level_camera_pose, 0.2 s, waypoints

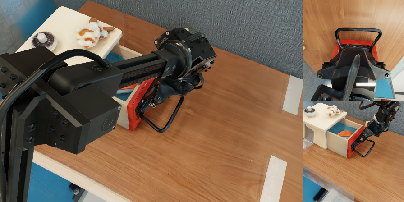R 12 544 375, -36 91 22, -44 5 -90, 39. Camera 629, 0 84 54, 100 0 0
R503636344464591522456505410039

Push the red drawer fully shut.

R495637348463590521457504410040
